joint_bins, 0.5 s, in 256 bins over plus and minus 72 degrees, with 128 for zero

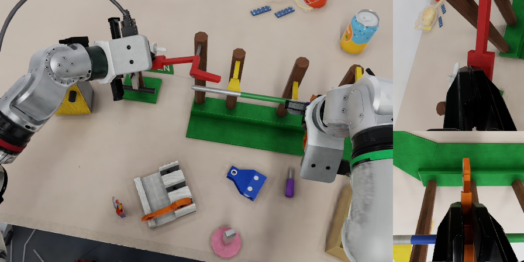R joints -119 -52 115 47 -42 -69 15, 386 -184 155, 38 3 -93, -5 100 1, 9. L joints -74 57 -40 10 -19 28 -44, 432 104 198, 68 -52 -53, -72 -33 -60, 0. Camera 75 -59 662, 45 10 -89, 22 -97 0

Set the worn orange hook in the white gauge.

127 130 127 124 140 132 140 0 128 128 128 128 128 128 128 0
